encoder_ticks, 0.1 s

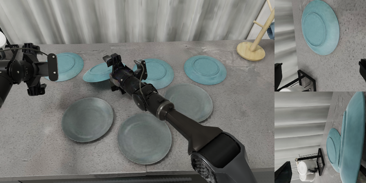R joints 32 130 -107 -2 -5 94, 556 75 118, 81 54 -24, -20 -13 -97, 80. L joints -2 105 -95 -1 37 88, 521 308 151, 73 4 -68, -68 -4 -73, 98. Camera 13 -5 657, 62 -2 -78, -3 -100 0
2412,3530,825,2023,1997,3112,80,2026,3242,966,2039,2473,3053,98

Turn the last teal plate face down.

2413,3591,698,2062,2221,3077,98,2026,3242,966,2039,2473,3053,98
